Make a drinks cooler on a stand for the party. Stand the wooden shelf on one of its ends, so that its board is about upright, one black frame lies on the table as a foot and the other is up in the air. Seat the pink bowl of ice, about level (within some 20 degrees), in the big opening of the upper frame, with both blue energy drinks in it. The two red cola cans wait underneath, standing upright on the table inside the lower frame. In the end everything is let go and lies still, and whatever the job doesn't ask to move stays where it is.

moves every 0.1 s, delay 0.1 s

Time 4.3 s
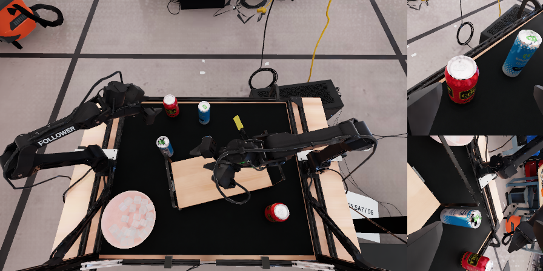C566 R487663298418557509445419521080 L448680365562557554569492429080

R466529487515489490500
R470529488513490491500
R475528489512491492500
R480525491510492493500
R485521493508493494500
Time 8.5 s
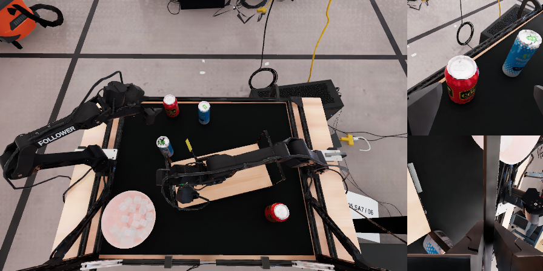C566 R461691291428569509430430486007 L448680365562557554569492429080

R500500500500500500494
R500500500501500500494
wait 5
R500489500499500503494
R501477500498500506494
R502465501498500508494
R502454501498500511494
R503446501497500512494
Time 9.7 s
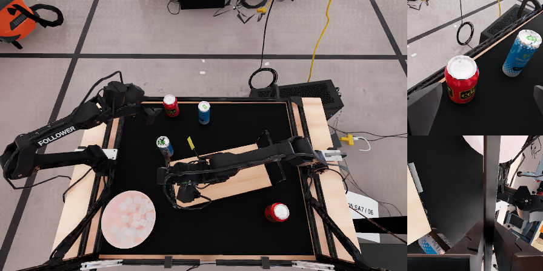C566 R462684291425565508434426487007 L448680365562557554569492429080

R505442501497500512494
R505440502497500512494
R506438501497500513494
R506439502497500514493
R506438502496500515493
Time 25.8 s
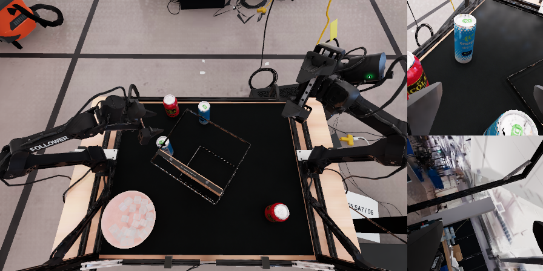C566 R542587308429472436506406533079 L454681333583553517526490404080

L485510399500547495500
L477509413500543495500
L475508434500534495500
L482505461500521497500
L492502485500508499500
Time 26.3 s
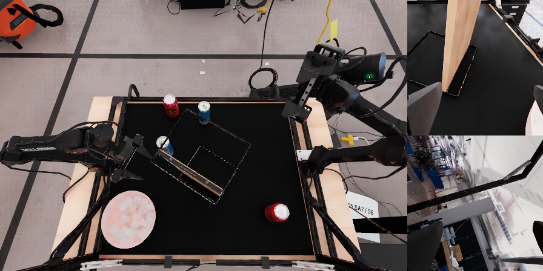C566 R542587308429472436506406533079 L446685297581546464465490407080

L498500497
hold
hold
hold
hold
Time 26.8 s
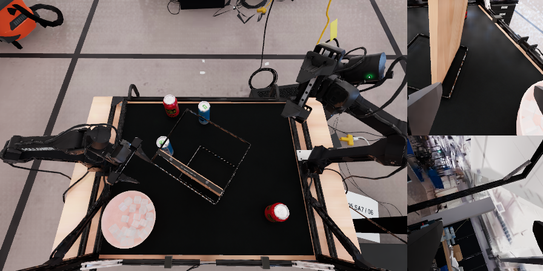C566 R542587308429472436506406533079 L444685295581545461461491408080

hold
L496511491500505503500
L484536472500515509500
L471554460500522513500
L472547468501519511500
L486522486500508505500
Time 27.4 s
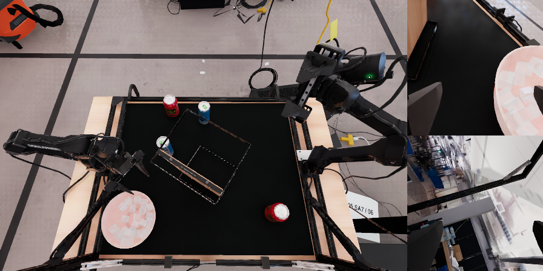C566 R542587308429472436506406533079 L436701284562555445443484420080

L497504497
hold
hold
hold
L505505496500500500485
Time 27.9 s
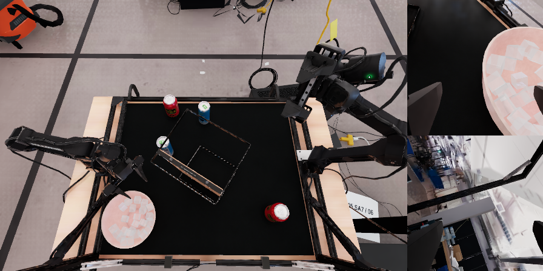C566 R542587308428472436506406533079 L435703283561556444442483420080

L509509493500500500485
L511511491500500500471
L511509492500500500478
L509507491500500500488
L506505494
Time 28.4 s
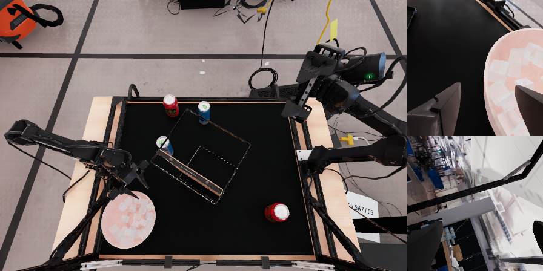C566 R542587308428472436506406533079 L439706279561555443441484421046

L505505496500500500482
L505505497500500500482
L504504496500500500490
L503503497
L503503497
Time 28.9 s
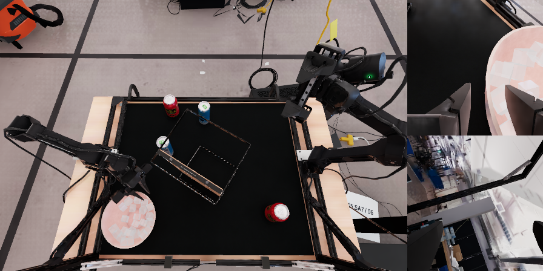C566 R542587308428472436506406533079 L441709277560557444442483420028

L503503498
L503503497
L502502498
L501501499500500500472
L501500500500500500472
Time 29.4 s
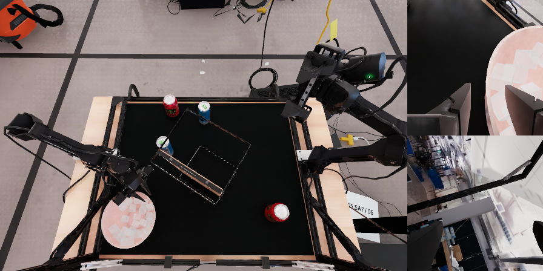C566 R542587308428472436506406533079 L443711276560557444442483420022

L500500501500500500484
L500500500500500500495
L500500500500500500495
L500500500500500500495
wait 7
L500489500495500503495
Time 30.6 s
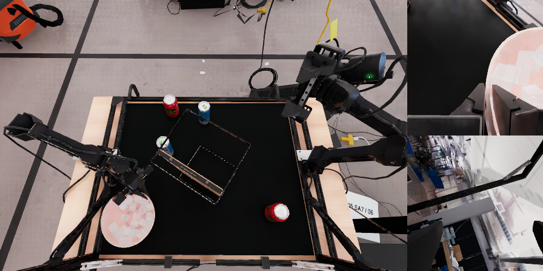C566 R542587308428472436506406533079 L443711276560556444442483420006

L501478500490500506495
L501467499489501507495
L501461498490501505495
L501453500495499502495
L502448501
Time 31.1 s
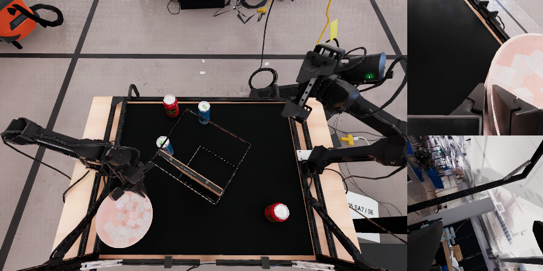C566 R542587308428472436506406533079 L443696276555555437445467423006

L503444502499497498495
L504445503499497498495
L505445504500496497495
L504444504500495497495
L504445504499494497495
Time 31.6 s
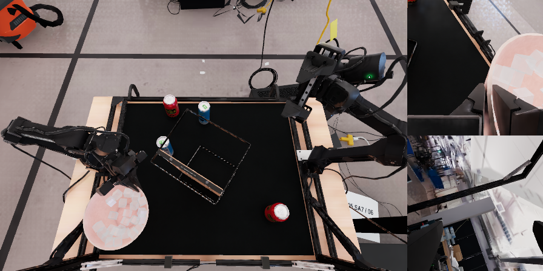C566 R542587308428472436506406533079 L445669278561553441449470420006

L504446505499494496495
L503446506499493496495
L502445507499493496495
L501445508498492495495
L501445509498491495495
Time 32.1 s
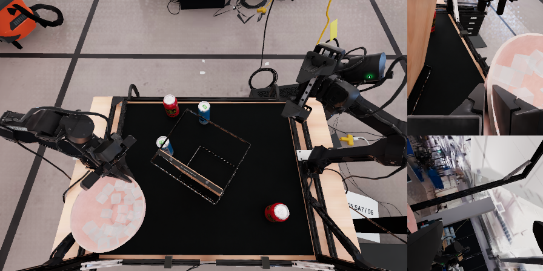C566 R542587308428472436506406533079 L447643281571548449457472414006

L502445511498490495495
L502446513498489495495
L505447515497488495495
L507448517496487495495
L511451520495485494495
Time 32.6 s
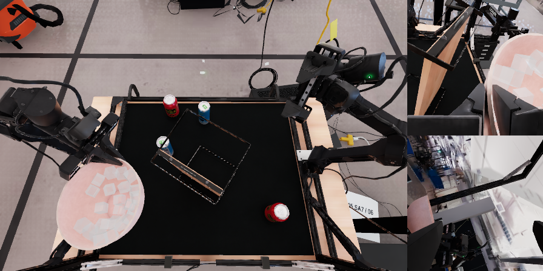C566 R542587308428472436506406533079 L449620287582542461471472409006

L514455522495483494495
L519464524496482495495
L522470525496482496495
L525479526496482497495
L525484526496483497495
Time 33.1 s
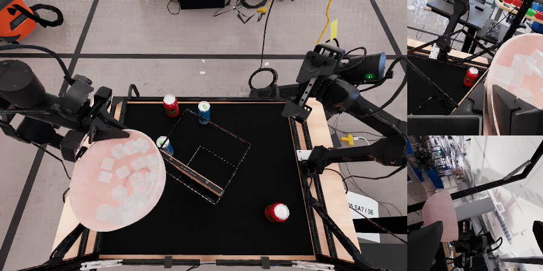C566 R542587308428472436506406533079 L460602299593534487499468405006

L518491518497489498495
L518494518498490498495
L521495522498488498495
L521496521497488498495
L521499523498488498495
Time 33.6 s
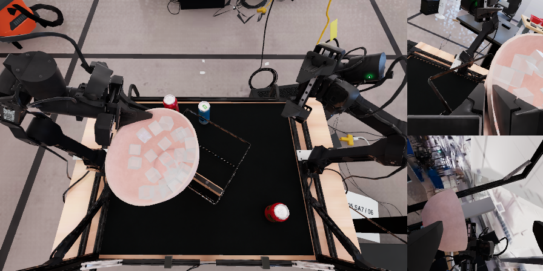C566 R542587308428472436506406533079 L470601308594533505517466408006

L521502525498488498495
L522503525498488498495
L516511518500491502495
L510518512502495506495
L506520509503498508495
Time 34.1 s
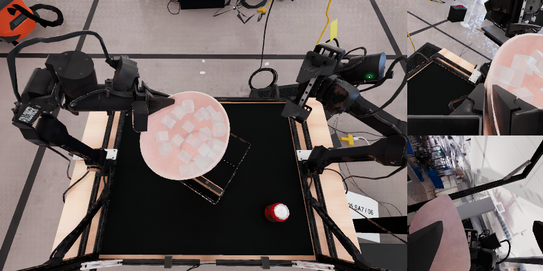C566 R542587308428472436506406533079 L481606319591536522535467412006

L505521509504499509495
L507511513502499505495
L509502515
L509499514
L507499511
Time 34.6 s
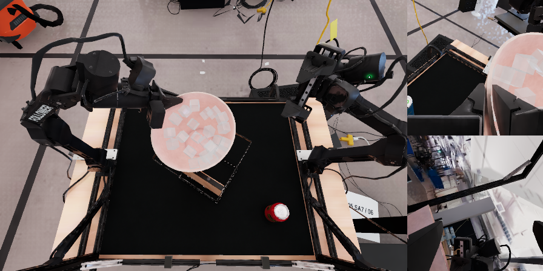C566 R542587308428472436506406533079 L485612326587543525539472412006

L505499509
L504498507
L503498505
L503498504
L503499505
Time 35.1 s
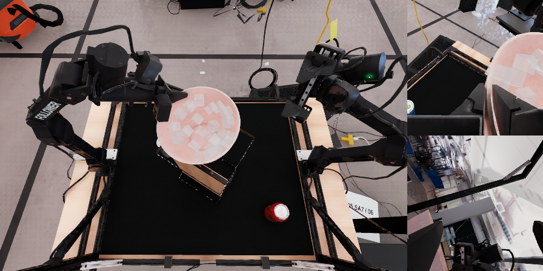C566 R542587308428472436506406533079 L487612329587543525539472412006

L502498504
L502498504
L502498504
L501498502
L500497500
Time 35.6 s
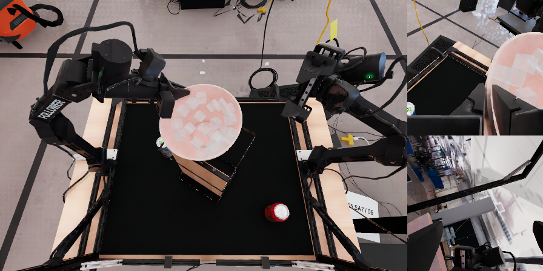C566 R542587308428472436506406533079 L488613331587543525539472412006

L500497500
L500498500
L499497499
L500498499
L500498500
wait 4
L500501500501500500514
L501503500501500501507
L501503500500500501514
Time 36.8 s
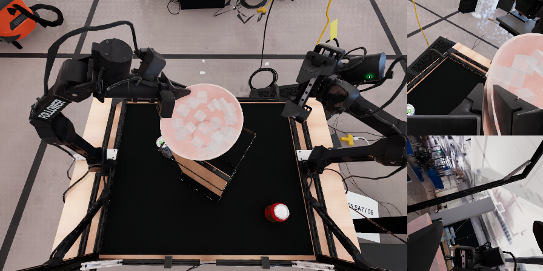C566 R542587308428472436506406533079 L488611331588541525538472412014

L501504501500500501508
L501504501500500501506
L501504500
L501503500
L501503500
